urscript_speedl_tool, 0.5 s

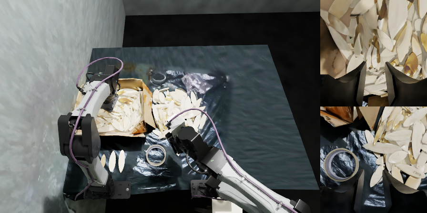R 45 779 241, -50 61 62, 78 0 63, 32. L -257 818 409, -43 90 12, 29 1 96, 32. Camera 918, -1 89 45, 100 1 0

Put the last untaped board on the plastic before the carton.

speedl(in_tool([0.000, 0.000, 0.000, 0.00, 0.00, 0.00]), a=5) # right
rq_move(160) # right
speedl(in_tool([-0.028, -0.003, 0.050, 0.00, 0.00, 0.01]), a=5) # left
rq_move(164) # left
